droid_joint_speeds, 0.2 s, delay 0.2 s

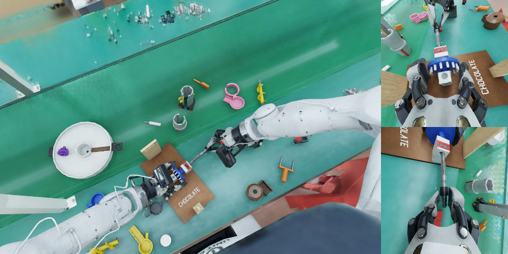R joints 15 -40 -59 -95 -63 -7 -25, 372 -157 64, 15 76 -64, 88 20 44, 19. L joints 9 -62 47 -84 33 -1 36, 337 -6 53, 12 -93 -36, -99 -10 -10, 74. Camera 216 4 910, 29 -14 -95, -44 -90 0

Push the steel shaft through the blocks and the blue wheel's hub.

[-0.03, -0.04, 0.03, -0.03, 0.03, 0.03, 0.06, 1.00, 0.00, 0.00, 0.00, 0.00, 0.00, 0.00, 0.00, 0.73]
